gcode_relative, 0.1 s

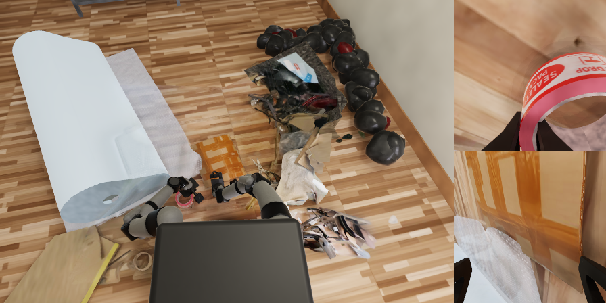R 451 45 79, 78 18 -60, -59 -11 -80, 89. L 385 191 45, -1 1 -100, -68 73 1, 12. Camera -121 2 1422, 49 -2 -87, -3 -100 1

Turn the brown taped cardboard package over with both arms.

T1 G91 G1 X1.9 Y-22.4 Z-4.6 A-0.3 B-3.7 C0.0 S89.3
T2 G91 G1 X-0.3 Y0.4 Z-0.5 A0.0 B0.0 C0.0 S0.0
